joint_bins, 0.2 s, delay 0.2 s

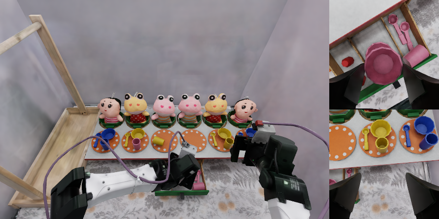R joints -16 47 56 -39 -10 -5, 261 -351 253, 86 -7 -51, -8 -100 0, 82. L joints -67 110 86 -29 -21 -32, 227 -122 108, 55 -37 -75, -49 -87 6, 70. Camera -68 -24 810, 70 -3 -71, -1 -100 3

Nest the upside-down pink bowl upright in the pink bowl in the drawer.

128 128 128 128 128 128 237 128 129 129 127 128 128 83
